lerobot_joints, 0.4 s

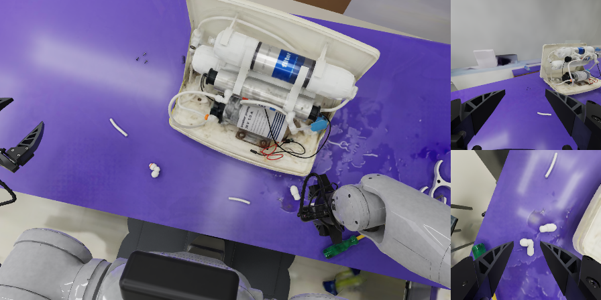R joints 65 -36 -99 -138 28 13 35, 206 -243 49, -7 16 -99, 92 40 0, 51. L joints 123 -78 -165 -124 -23 30 -82, 254 405 226, 88 -39 -28, -41 -91 -3, 90. Camera 150 -32 945, 16 4 -99, 21 -98 0
{"right_j1.pos": 64.9, "right_j2.pos": -36.2, "right_j3.pos": -99.0, "right_j4.pos": -138.5, "right_j5.pos": 27.5, "right_j6.pos": 12.8, "right_j7.pos": 35.5, "right_grip.pos": 57, "left_j1.pos": 122.6, "left_j2.pos": -77.7, "left_j3.pos": -164.7, "left_j4.pos": -123.9, "left_j5.pos": -22.9, "left_j6.pos": 30.5, "left_j7.pos": -82.3, "left_grip.pos": 100}

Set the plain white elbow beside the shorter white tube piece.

{"right_j1.pos": 60.2, "right_j2.pos": -35.0, "right_j3.pos": -97.5, "right_j4.pos": -137.2, "right_j5.pos": 26.1, "right_j6.pos": 14.0, "right_j7.pos": 33.6, "right_grip.pos": 50, "left_j1.pos": 122.6, "left_j2.pos": -77.7, "left_j3.pos": -164.7, "left_j4.pos": -123.9, "left_j5.pos": -22.9, "left_j6.pos": 30.5, "left_j7.pos": -82.3, "left_grip.pos": 100}
